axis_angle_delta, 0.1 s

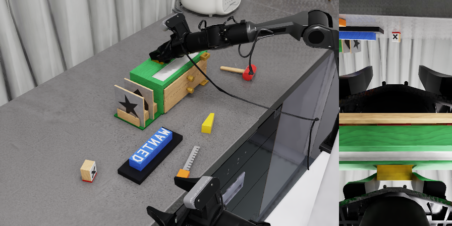R 550 -111 129, 87 5 -49, -6 100 0, 59. L 184 303 105, 99 2 -14, -2 100 -3, 89. Camera -188 752 806, 49 -60 -63, -78 -63 0

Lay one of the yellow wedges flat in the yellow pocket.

right position: 0.1 -0.1 -0.5; rotation: 0.21 0.18 -0.96 0.4; gripper: 1.8
left position: 0.0 0.0 0.0; rotation: -0.78 -0.57 -0.26 0.1
